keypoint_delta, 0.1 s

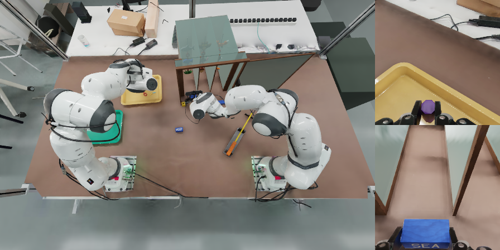R 29 1024 574, -8 70 71, 99 -3 13, 56. L -385 926 685, -49 64 58, 75 -2 66, 17. Camera 1051, -1 95 32, 100 2 0

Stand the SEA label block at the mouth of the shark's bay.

R489510505535492509454496499 L500500500487501488513500511
